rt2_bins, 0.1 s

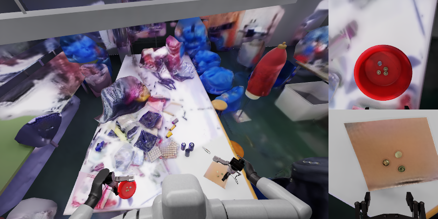R 250 -445 96, 0 -1 -100, 63 -77 0, 70. L 238 430 135, 0 1 -100, -99 -11 0, 70. Camera -42 59 1247, 70 -4 -72, -8 -100 -3

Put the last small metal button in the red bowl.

0 128 128 128 128 128 128 0 128 128 128 128 128 128 1
